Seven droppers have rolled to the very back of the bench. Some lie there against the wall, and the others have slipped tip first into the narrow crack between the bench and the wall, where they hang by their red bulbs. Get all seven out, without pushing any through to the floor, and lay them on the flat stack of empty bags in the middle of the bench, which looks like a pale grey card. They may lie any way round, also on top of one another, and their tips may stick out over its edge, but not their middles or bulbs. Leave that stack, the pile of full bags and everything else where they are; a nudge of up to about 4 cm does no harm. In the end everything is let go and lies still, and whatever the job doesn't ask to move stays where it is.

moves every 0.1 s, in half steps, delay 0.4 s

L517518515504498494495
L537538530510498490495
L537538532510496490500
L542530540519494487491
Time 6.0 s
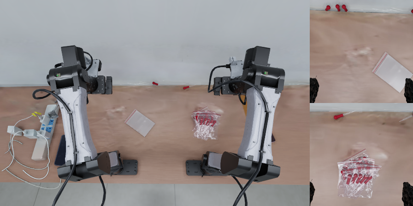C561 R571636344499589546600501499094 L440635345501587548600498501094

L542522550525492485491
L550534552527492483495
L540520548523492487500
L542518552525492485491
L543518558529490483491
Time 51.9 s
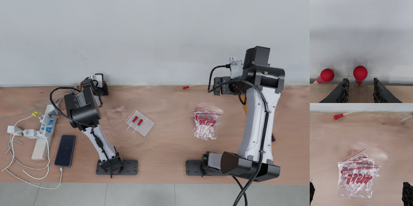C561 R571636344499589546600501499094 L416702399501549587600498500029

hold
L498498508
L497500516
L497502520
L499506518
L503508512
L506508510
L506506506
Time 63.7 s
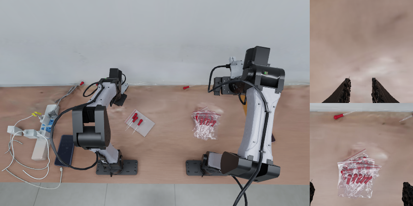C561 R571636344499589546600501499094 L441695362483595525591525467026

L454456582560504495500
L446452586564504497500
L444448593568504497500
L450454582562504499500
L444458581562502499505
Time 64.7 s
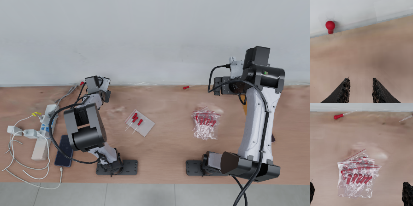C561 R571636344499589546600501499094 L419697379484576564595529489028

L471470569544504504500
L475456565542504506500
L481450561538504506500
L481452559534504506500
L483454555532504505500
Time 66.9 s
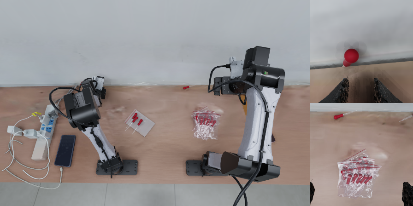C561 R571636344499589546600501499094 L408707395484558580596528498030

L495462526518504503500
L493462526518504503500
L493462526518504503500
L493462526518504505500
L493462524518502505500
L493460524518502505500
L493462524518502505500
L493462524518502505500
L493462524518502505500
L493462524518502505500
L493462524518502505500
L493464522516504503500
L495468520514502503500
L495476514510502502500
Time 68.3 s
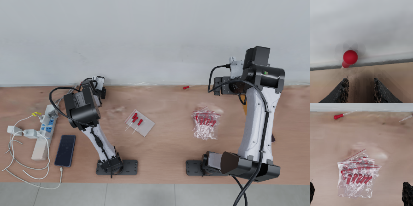C561 R571636344499589546600501499094 L408707396485558580596528498030

L496484508508500502500
L496486508506500500500
L496488506
L496488506
L496490506
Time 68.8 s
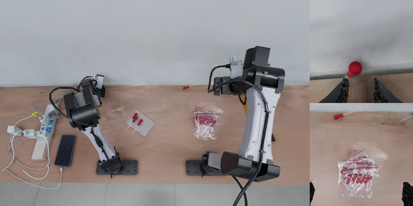C561 R571636344499589546600501499094 L408704398485554583596529498030

L491492514
L487496523
L485500527
L485504525
L489504518
L491500514
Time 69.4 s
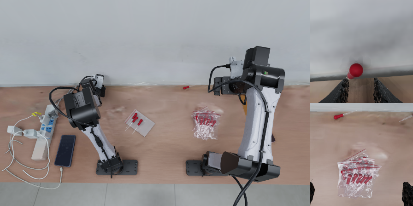C561 R571636344499589546600501499094 L408704399485553583596529499030

L494498510
L494494510
L496494508
L496494506
L496494504
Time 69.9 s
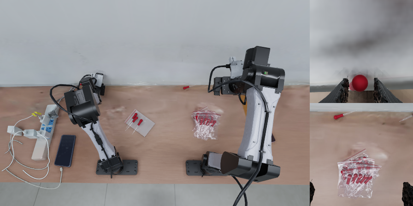C561 R571636344499589546600501499094 L406705402485553584596529499030

L496494504
L496494504504500500479
L496494504504500500479
L496494504504500500489
L498494504502502500492
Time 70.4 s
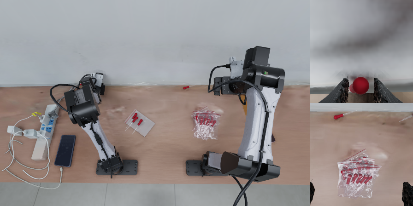C561 R571636344499589546600501499094 L406706403485553584596529499030

L498494504502502500492
L498494504502502500492
L498464502
L500432498
L500386494
L500342492
L519330477496502504490
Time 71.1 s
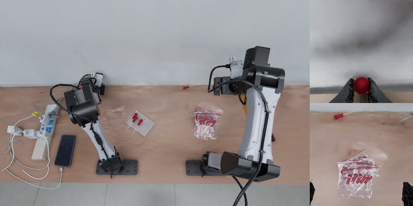C561 R571636344499589546600501499094 L406706403485553584596529499017

L536352460484504503490
L559410441468506503490
L574466425454508502490
L567508427452506504490
L564518421448506506490
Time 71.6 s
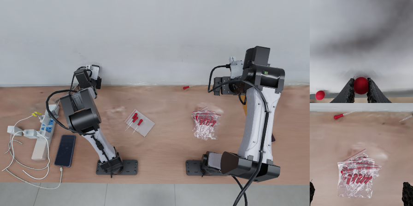C561 R571636344499589546600501499094 L406685402485552584596530499016

L558504417447504510490
L549486426457504510490
L554478422459506512490
L556484415455506512490
L548490420459504512490
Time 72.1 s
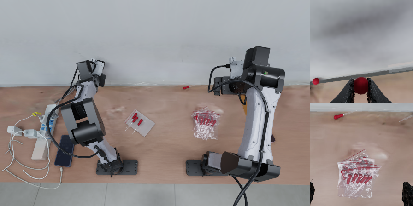C561 R571636344499589546600501499094 L419678395491568573596526487016

L552494416457506512490
L552496410455504512490
L544492418459502510490
L548494414457502510490
L546502408453502510490
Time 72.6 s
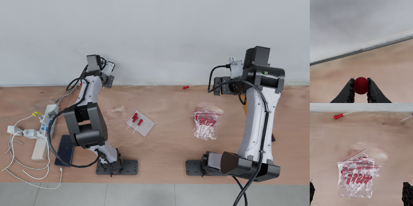C561 R571636344499589546600501499094 L431677386493582556594524475016

L542506414457502510490
L544518410453502510490
L544528406449502512490
L538528414451502512490
L542528412449502512490
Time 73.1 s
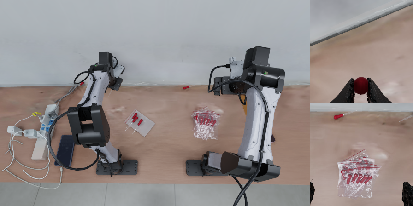C561 R571636344499589546600501499094 L443676377494592539591521465016

L542526408449502514490
L536522412453502514490
L536524408451504514490
L536524406449504514490
L532520411453504514490
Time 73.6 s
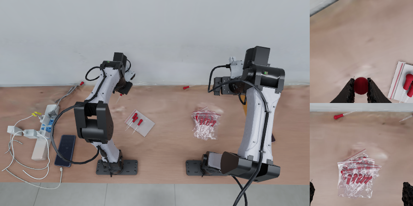C561 R571636344499589546600501499094 L455680368495598520589513457016

L534524409455504514490
L528522413457504512490
L526520417459502512490
L515516427465502510490
L509510430470500509490
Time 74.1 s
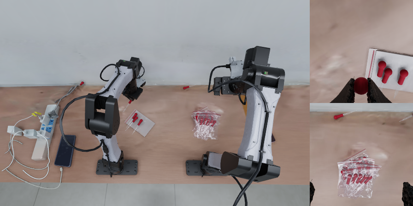C561 R571636344499589546600501499094 L467686359492600499587506451016

L505506434472500509490
L503508434470502509490
L501510432469502511490
L497510434469502511490
L495506436471502511490
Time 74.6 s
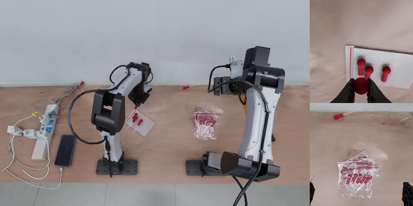C561 R571636344499589546600501499094 L474691353490599488586502449016

L493506436471502511490
L493506434471504511490
L491504436471504511490
L487502437473502511490
L481500439473502513490
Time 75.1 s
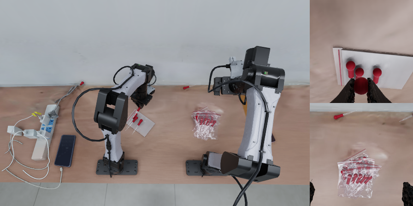C561 R571636344499589546600501499094 L477693351491598484586500448016

L479498441475502513490
L479498441475502513490
L479498441475502513490
L479498441475502513490
L479498441475502513490
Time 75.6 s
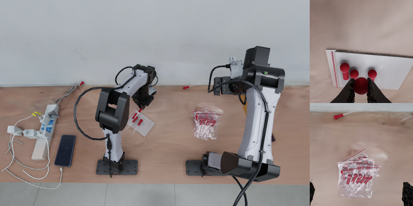C561 R571636344499589546600501499094 L479694350491598483585499448016

L479498441475504513490
L478498447475504511490
L478498451477502511490
L478498453479502511490
L480496453480502509490
L480496455480502509490
L480496455480502509490
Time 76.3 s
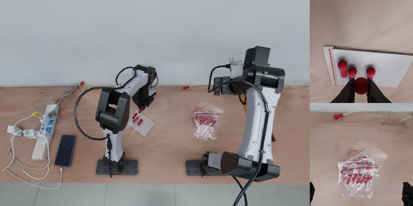C561 R571636344499589546600501499094 L479694349490598481585498448016

L480496455480502509490
L480496455482502509490
L480496455482502509490
L482496459482502509490
L484494463484502507490
L484494465486502507490
L486494465486502507490
L486494467486502507490
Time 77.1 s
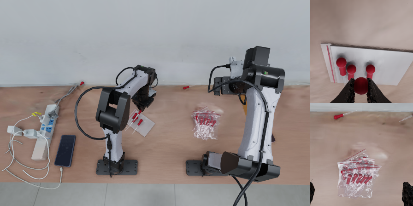C561 R571636344499589546600501499094 L479695347489597479585498448016

L486494467486502507490
L486494467486502507490
L486496467486502507490
L482514463484502509490
L480534463481502511490
L480554465479502513490
L483562473483502513490
L487556485492502510490
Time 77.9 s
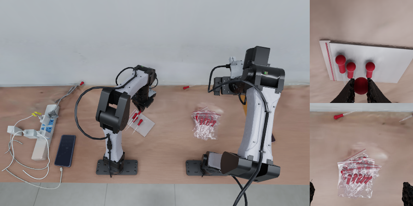C561 R571636344499589546600501499094 L478694346489597477585498448016

L490544494498500506490
L494526498
L494516502
L494512502502502504514
L494512502502502504510
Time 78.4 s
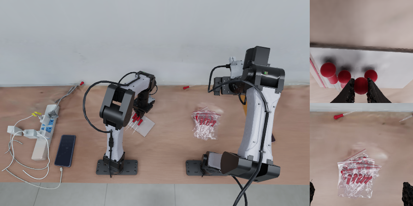C561 R571636344499589546600501499094 L476704341484593466586496449016

L494510500500502504508
L492506494
L492504492
L492504492
L490476492508500504500
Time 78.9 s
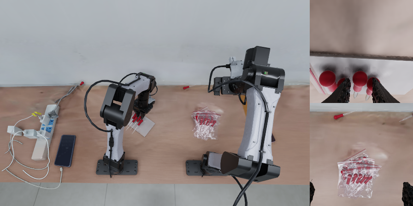C561 R571636344499589546600501499094 L476706342484593468586496448026

L490448494520498505500
L484416499534496504500
L477388511548496502500
L453400524554494503500
L428426531552494506500
L435460527538496508500
L424478541536496508500
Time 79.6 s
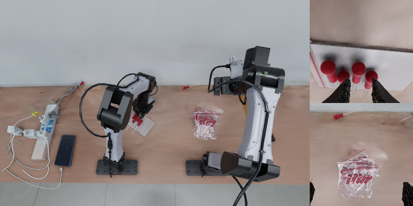C561 R571636344499589546600501499094 L476701341486596475586500450026

L422482550540500508500
L415480552542500506500
L413474558548502506500
L415472564550502506500
L419472562548504506500
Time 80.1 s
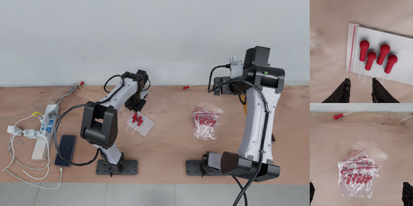C561 R571636344499589546600501499094 L467690345487599498589511456026

L417470566548504508500
L415470568550504508500
L419468566550504508500
L419466568552504506500
L421464572552504506500
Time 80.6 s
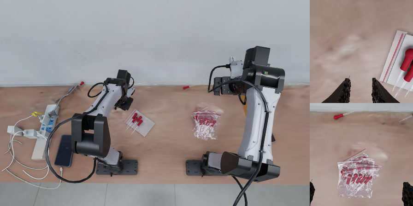C561 R571636344499589546600501499094 L451690352487598517591519463026

L420462574554504507500
L420460576554506507500
L420460576554506507500
L418458578554506507500
L443462565544506506500
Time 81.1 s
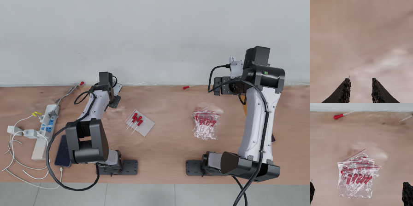C561 R571636344499589546600501499094 L435690359484592536592527472026

L443470565542506506500
L437476565540506506500
L421480566542504506500
L435476555536504508500
L439472559538506510500
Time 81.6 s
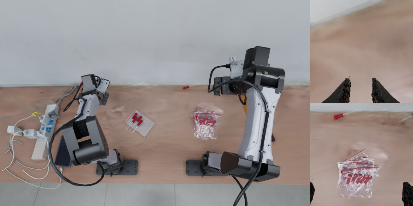C561 R571636344499589546600501499094 L420688368483582555593532481026

L433470563540506510500
L417474566542504510500
L431468555535502512500
L431456565539504514500
L424446575543504516500
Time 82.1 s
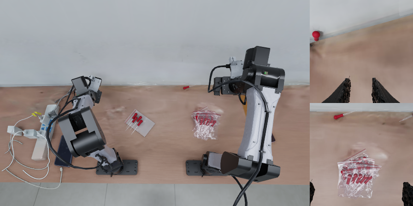C561 R571636344499589546600501499094 L409690375483574565593533487026

L408450580545502514500
L423450562539502516500
L435456565537504516505
L447460570535504516505
L445468571531504515500
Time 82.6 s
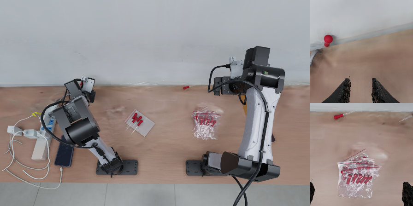C561 R571636344499589546600501499094 L397696382483567573594532492026

L449468558527502515500
L458464550525500513500
L464460546525500513500
L468462543523500513500
L472466539522500511500
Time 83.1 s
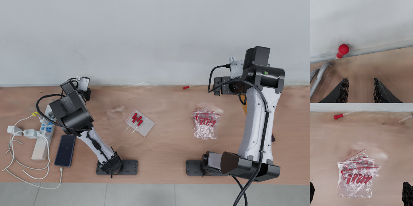C561 R571636344499589546600501499094 L388701390483560578594533495030

L474464537520500511500
L474462539520500511500
L476462539520500511500
L476464537520500511500
L478464533518500511500
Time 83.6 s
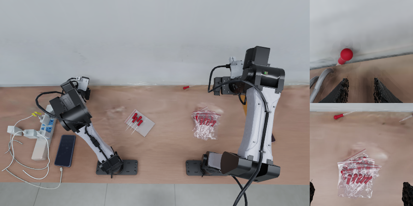C561 R571636344499589546600501499094 L386704393483557580594535496030

L479458529518500511500
L479454527518500511500
L479452527518498511500
L481452527518500511500
L481454525518500511500
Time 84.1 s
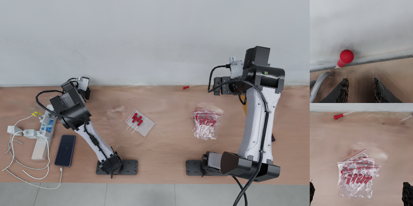C561 R571636344499589546600501499094 L384706395482557580594535496030

L479454525518498511500
L479454525518498511500
L479454525518498511500
L479456523518498511500
L479456523518498509500
L479456523518498509500
L481458523516500509500
L481458523516500511500
L481458523516500511500
L483458523516500511500
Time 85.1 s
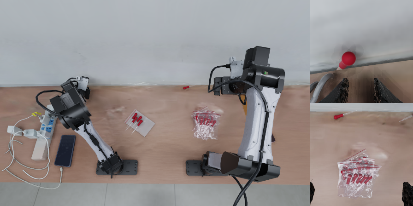C561 R571636344499589546600501499094 L384706395482556581594535496030

L483458523516500511500
L481458523516500511500
L481458523516500511500
L481458523516500511500
L481458523516500511500
L481458523516500511500
L481456523516500511500
L485462521516500509500
L489472516512500507500
L494480510508500504500
L494482508506500504500
L494484508506500502500
L493488512506500502500
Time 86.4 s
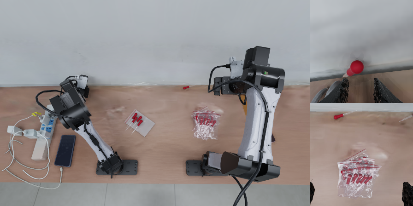C561 R571636344499589546600501499094 L383703397481552583593538498030

L493494516506500502500
L493498518506500502500
L491498516506500502500
L491492512506500504500
L491484512508500504500
L494480510508500504500
L494482510508500504500
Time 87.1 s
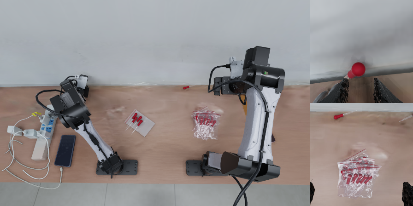C561 R571636344499589546600501499094 L382704398481552583593538498030

L494482510508500504500
L494484508506500504500
L494484508506500502500
L494484508506500502500
L494486508506500502500
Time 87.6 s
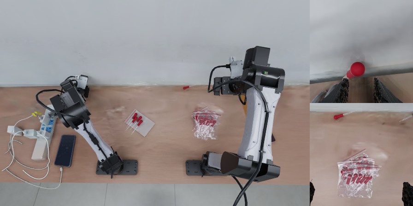C561 R571636344499589546600501499094 L382705399480552583593538498030

L496486508506500502500
L496486508506500502500
L496486508506500502500
L496486508506500502500
L496486508506500502500
L496486508506500502500
L496488506
L498492504
L500496502
L500496502
hold
